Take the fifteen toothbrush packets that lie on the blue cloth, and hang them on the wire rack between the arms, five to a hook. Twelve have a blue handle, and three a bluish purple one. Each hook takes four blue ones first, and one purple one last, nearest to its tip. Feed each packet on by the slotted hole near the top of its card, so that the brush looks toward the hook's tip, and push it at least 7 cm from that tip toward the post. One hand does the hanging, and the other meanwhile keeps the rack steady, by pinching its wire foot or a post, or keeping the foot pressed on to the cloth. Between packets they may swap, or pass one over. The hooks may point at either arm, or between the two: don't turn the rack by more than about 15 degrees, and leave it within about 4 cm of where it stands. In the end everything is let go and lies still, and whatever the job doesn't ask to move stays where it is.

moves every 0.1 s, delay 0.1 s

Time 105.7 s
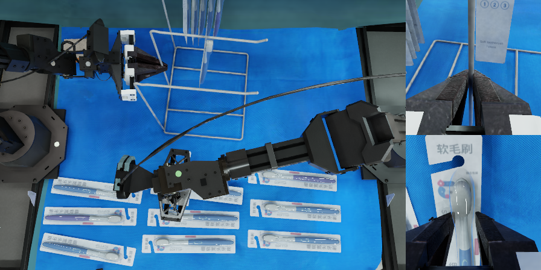C576 R487680265497600504514496599018 L480657329598517506506503400002

R518426534506508527490
R527432537506508528490
R537442539505506528490
R543450538504504529490
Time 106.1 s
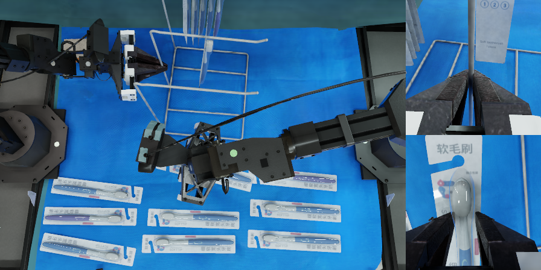C576 R496658277468594513525495597018 L480657329598517506506503400002

R549460538504501530490
R553469537503500530490
R552476539503497532490
R550480542504495533490
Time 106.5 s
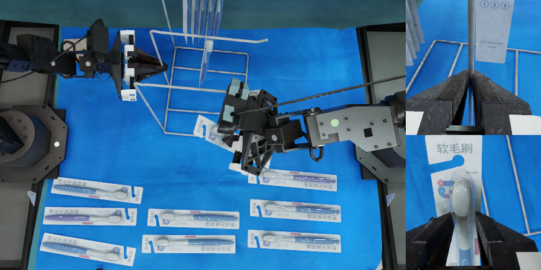C576 R515647291437576516527502596018 L480657329598517506506503400002

R541481547506494533490
R533480548507494532490
R529482544506495530490
R528486538506495527490
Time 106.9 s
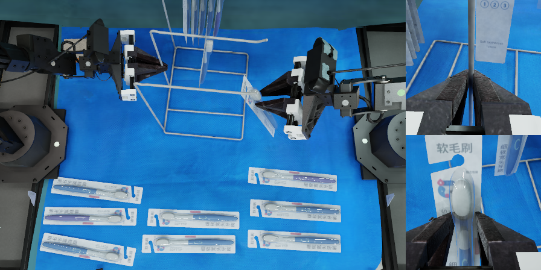C576 R528640308411543516520505598018 L480657329598517506506503400002

R526486532506494524490
R524486530505494522490
R517483526505494521490
R512481523504494520490
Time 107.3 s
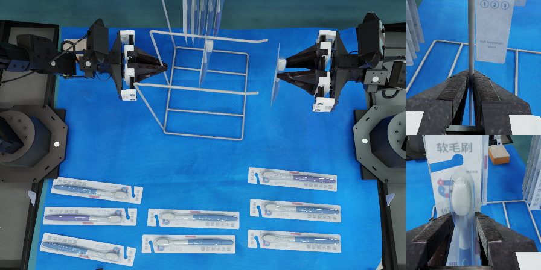C576 R538633320402513513513503599018 L480657329598517506506503400002

R492486514502496513490
R476491507500498506490
R472494501
R476494501
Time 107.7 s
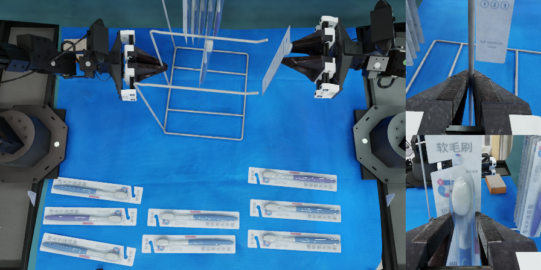C576 R534630322400503509509502600018 L480657329598517506506503400002

R486497504
R491497504
R493498503
R494498503
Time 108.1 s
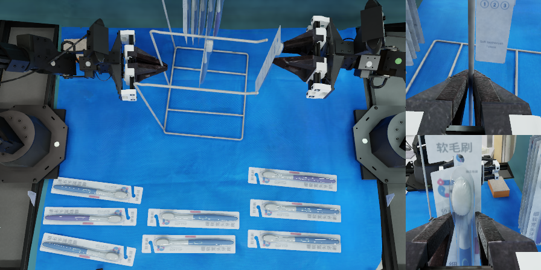C576 R532630322400503510510502600018 L480657329598517506506503400002

R494498502
R494498503
R495497502
R497499501
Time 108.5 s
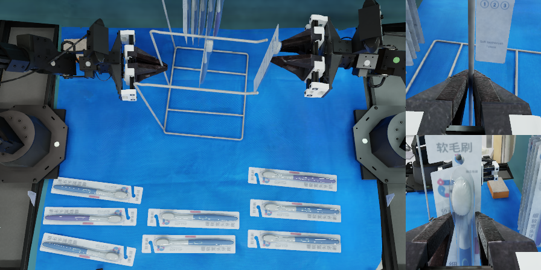C576 R531629323400503509509502600018 L480657329598517506506503400002

hold
hold
hold
hold
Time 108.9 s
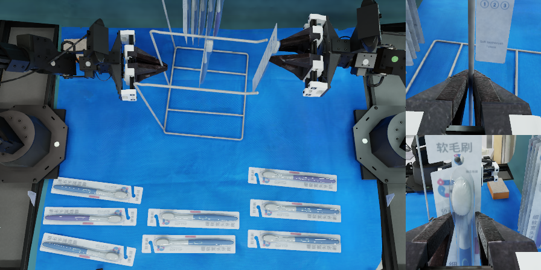C576 R530629323400502509509502600018 L480657329598517506506503400002

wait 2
R497502500
R493504499
R491504499
R491504499
R493503501
